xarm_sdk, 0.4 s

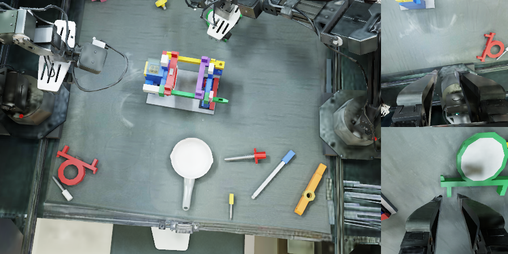R 260 -81 41, 1 2 -100, 89 -45 0, 22. L 19 274 264, 1 -11 -99, -99 11 -2, 26. Camera -272 -11 1031, 23 1 -97, 7 -100 0
right.set_servo_cartesian([259.9, -81.2, 40.8, 179.8, -1.4, 63.0])
right.set_gripper_position(299)
left.set_servo_cartesian([19.2, 273.9, 263.6, -178.7, -6.4, -96.7])
left.set_gripper_position(354)

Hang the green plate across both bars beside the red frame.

right.set_servo_cartesian([258.9, -83.5, 19.9, 180.0, 0.0, 62.9])
right.set_gripper_position(308)
left.set_servo_cartesian([19.1, 273.9, 263.5, -178.7, -6.4, -96.7])
left.set_gripper_position(363)
